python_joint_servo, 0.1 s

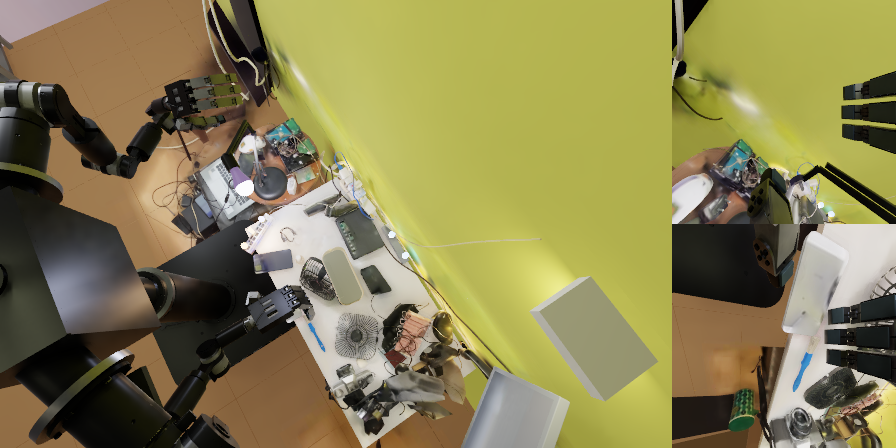R joints 71 -94 -98 -55 36 -52 -62, 228 -223 20, -13 -35 -93, -81 57 -10, 81, tips -111 -52 139, -135 -143 134, -110 -163 138, -85 -182 130. L joints -72 -79 -159 72 -138 -111 -36, 416 444 295, 78 2 -63, 63 -1 78, 114, tips -112 41 144, -161 174 130, -136 196 129, -109 216 121. Camera 393 -329 1278, 13 22 -97, 85 -52 0
right.servo_j([1.247, -1.648, -1.712, -0.955, 0.629, -0.902, -1.076])
right.gripper.move(0.081)
right.move_thumb(-0.111, -0.052, 0.139)
right.move_index(-0.135, -0.143, 0.134)
right.move_middle(-0.110, -0.163, 0.138)
right.move_ring(-0.085, -0.182, 0.130)
left.servo_j([-1.260, -1.373, -2.770, 1.252, -2.400, -1.939, -0.627])
left.gripper.move(0.114)
left.move_thumb(-0.112, 0.041, 0.144)
left.move_index(-0.161, 0.174, 0.130)
left.move_middle(-0.136, 0.196, 0.129)
left.move_ring(-0.109, 0.216, 0.121)

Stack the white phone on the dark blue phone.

right.servo_j([1.251, -1.642, -1.716, -0.945, 0.627, -0.901, -1.069])
right.gripper.move(0.080)
right.move_index(-0.135, -0.143, 0.133)
right.move_middle(-0.109, -0.162, 0.138)
left.servo_j([-1.262, -1.375, -2.770, 1.261, -2.399, -1.934, -0.633])
left.move_middle(-0.135, 0.196, 0.130)
left.move_ring(-0.109, 0.215, 0.122)
